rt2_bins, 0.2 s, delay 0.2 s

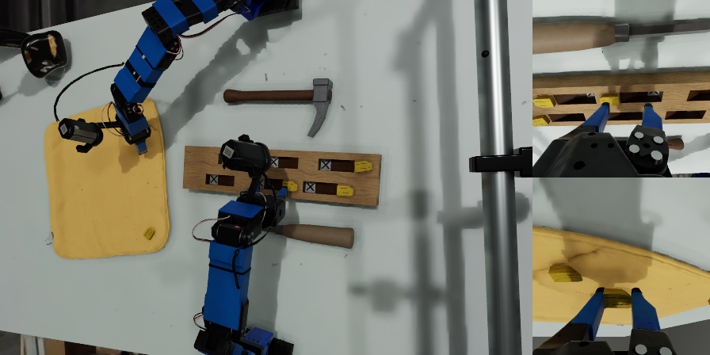R 274 -63 45, 46 41 -78, -61 79 6, 25. L -29 20 75, -4 -31 -95, 100 -8 -2, 41. Camera -273 -21 699, 38 2 -93, -92 -3 -38

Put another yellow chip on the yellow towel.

0 128 128 127 128 128 128 255 128 128 128 128 128 128 160
